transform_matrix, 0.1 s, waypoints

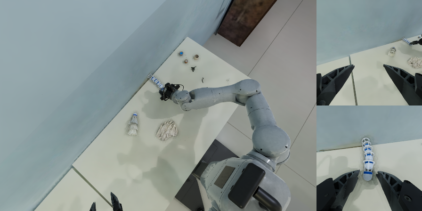R 543 -236 29, 70 -15 -70, -21 -98 0, 49. L 358 416 246, 75 -29 -59, -36 -93 1, 79. Camera 316 88 1045, 17 -20 -96, -76 -65 0
right matrix: 0.686 -0.205 0.698 0.543 -0.142 -0.979 -0.148 -0.236 0.714 0.003 -0.701 0.029; gripper: 0.049
left matrix: 0.551 -0.358 0.754 0.358 -0.205 -0.934 -0.293 0.416 0.809 0.007 -0.588 0.246; gripper: 0.079

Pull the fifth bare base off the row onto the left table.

right matrix: 0.687 -0.205 0.697 0.551 -0.139 -0.979 -0.151 -0.237 0.713 0.007 -0.701 0.019; gripper: 0.008
